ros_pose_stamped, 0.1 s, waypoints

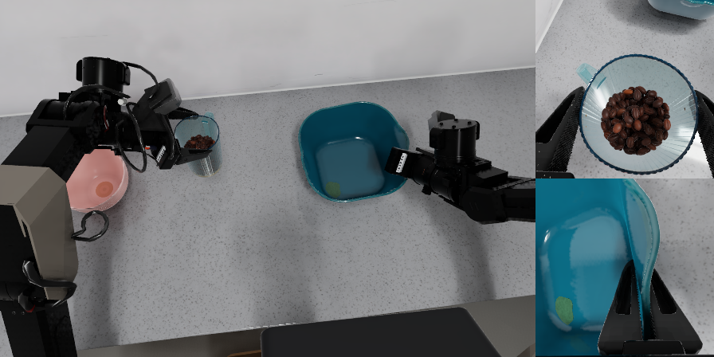R 430 -255 90, 68 15 -72, -13 -94 -31, 7. L 469 140 177, 22 -79 -57, -96 -28 3, 84. Camera 130 44 728, 39 -4 -92, -10 -100 0
right_pose: {position: {x: 0.4303, y: -0.2546, z: 0.0895}, orientation: {x: -0.920, y: 0.119, z: -0.353, w: 0.125}}
right_gripper: {position: 0.0075}
left_pose: {position: {x: 0.4688, y: 0.1402, z: 0.1766}, orientation: {x: 0.714, y: -0.525, z: 0.363, w: 0.286}}
left_gripper: {position: 0.0837}

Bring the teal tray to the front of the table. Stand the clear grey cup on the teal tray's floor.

right_pose: {position: {x: 0.4313, y: -0.2519, z: 0.0937}, orientation: {x: -0.913, y: 0.123, z: -0.363, w: 0.138}}
right_gripper: {position: 0.0000}
left_pose: {position: {x: 0.4691, y: 0.1396, z: 0.1844}, orientation: {x: 0.703, y: -0.531, z: 0.379, w: 0.283}}
left_gripper: {position: 0.0734}
